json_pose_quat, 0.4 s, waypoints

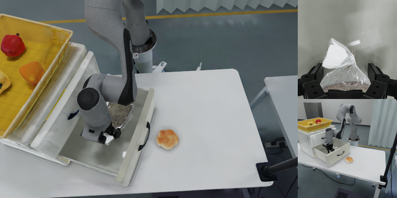R 608 -217 34, -2 -4 -100, -45 -89 4, 68. Camera 939 -54 862, -50 5 -87, 16 99 -3
{"arm": {"position": [0.608, -0.217, 0.034], "rotation": [0.020, 0.972, -0.232, -0.005], "gripper": 0.068}}

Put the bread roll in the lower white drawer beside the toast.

{"arm": {"position": [0.621, -0.196, 0.146], "rotation": [0.007, 0.975, -0.220, -0.003]}}
